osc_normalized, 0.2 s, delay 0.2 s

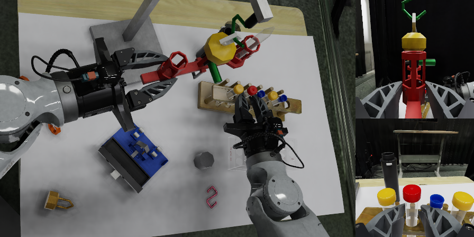R 397 -318 103, 95 -9 -29, -10 -100 1, 22. L 380 -47 300, 26 -96 0, -96 -26 0, 29. Camera 149 203 924, 22 -38 -90, -10 -93 37

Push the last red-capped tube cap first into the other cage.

[0.000, 0.000, 0.000, 0.000, 0.000, 0.000, 0.54, 0.000, 0.000, 0.000, 0.000, 0.000, 0.000, 0.99]
